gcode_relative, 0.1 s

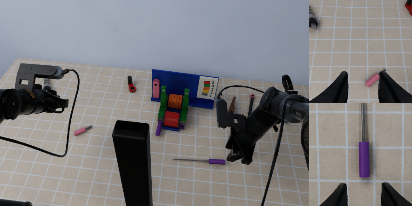R 285 -196 68, -2 29 -96, 100 4 0, 34. L 287 298 206, 72 2 -69, 2 -100 0, 27. Camera -191 -49 766, 67 10 -74, 15 -99 0

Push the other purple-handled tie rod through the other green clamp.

T1 G91 G1 X0.6 Y3.0 Z-9.6 A0.0 B0.0 C0.0 S34.3
T2 G91 G1 X-0.1 Y0.3 Z0.0 A-0.1 B0.0 C-0.1 S28.2
